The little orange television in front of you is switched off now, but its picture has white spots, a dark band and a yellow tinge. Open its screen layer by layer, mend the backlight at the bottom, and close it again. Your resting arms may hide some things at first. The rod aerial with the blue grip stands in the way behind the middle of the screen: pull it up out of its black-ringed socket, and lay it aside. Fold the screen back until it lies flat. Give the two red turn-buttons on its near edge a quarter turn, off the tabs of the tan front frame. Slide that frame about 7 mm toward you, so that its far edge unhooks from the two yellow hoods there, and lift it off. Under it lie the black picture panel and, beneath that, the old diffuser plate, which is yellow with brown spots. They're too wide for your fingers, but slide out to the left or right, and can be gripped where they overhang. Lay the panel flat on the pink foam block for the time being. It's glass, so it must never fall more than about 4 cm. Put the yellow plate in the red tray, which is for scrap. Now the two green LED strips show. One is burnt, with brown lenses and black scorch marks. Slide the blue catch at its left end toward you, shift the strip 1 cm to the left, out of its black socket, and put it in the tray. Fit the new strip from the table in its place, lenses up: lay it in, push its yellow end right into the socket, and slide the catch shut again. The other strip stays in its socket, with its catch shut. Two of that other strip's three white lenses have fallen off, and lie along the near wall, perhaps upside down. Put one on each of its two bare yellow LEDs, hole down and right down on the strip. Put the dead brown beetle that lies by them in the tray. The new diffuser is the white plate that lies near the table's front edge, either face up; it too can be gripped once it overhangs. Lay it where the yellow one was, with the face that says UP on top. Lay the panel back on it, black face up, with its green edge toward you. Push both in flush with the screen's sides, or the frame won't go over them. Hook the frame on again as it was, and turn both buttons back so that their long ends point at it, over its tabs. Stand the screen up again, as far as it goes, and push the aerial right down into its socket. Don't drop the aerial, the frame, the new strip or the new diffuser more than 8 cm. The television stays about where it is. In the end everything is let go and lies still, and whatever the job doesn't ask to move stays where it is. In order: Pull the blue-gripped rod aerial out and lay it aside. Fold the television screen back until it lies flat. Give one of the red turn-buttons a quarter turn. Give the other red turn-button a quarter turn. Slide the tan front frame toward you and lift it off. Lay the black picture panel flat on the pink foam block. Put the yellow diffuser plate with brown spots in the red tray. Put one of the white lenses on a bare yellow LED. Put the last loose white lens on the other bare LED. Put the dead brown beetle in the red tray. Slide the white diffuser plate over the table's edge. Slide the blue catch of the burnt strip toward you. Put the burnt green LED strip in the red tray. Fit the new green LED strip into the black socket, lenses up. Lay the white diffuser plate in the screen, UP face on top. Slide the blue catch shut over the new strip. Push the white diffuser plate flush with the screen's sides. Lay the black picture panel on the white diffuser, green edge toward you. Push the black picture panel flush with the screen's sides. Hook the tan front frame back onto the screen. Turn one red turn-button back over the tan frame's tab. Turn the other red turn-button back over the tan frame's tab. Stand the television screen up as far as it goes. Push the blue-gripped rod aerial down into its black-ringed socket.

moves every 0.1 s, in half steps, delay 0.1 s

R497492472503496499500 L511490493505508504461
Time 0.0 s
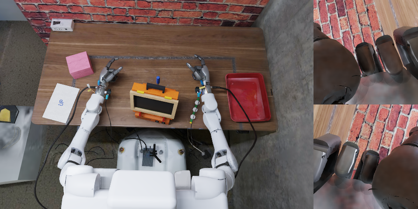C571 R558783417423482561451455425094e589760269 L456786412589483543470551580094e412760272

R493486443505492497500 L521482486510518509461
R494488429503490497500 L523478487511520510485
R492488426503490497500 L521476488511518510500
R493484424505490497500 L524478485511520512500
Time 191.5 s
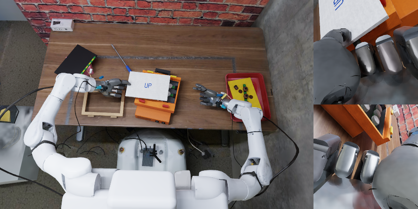C571 R564788376407494535500402482091e615740259 L473780380600508503492599493005e389725294

R499498504494502500500 L519500513502506507498
L512500508
R499502502491502501500 L506504506e498476514
R501502504487502502500 L504510506501502503498e496474513
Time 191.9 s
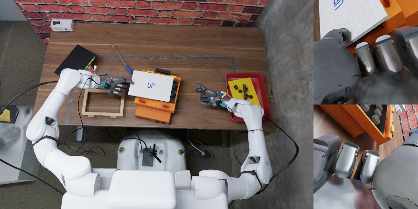C571 R564788376407496536499401487091e615740261 L477780381599511500489599494005e392722298

R502498507487504502500 L501516504
R500498506487504500500e506484521 L505512504501502503498
R501500504487504502500e508480521 L507512504499502502498
R503502503490502499500 L506508506e504482514
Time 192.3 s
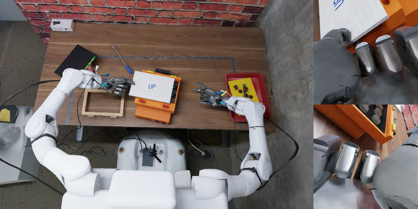C571 R564788377408498539501400497091e615738264 L478783381599513498487599494005e392719300

R501504503 L503502505e499480510
L494500504
L492500504
L497500503
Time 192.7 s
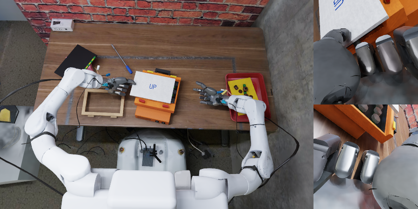C571 R564788377408500539500400499091e615737266 L479784382599513497487599494005e392718302

L497498503
L497498503
L497498503
L497498503
L497498503
L497500503
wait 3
L499506508
L501512515
L503514516
L505514516498502499498
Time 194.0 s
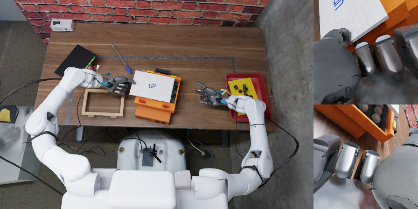C571 R564788377408500540500400499091e615737266 L478785384599513497487599494005e393718303

L504516514e513488519
L505514510e510486516
L500516506
L499516504
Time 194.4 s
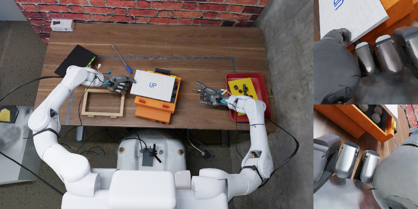C571 R564788377408500540500400499091e615737266 L479788386599513497487599494005e395717305

L502514501
L503514499
L503518497
L501518496
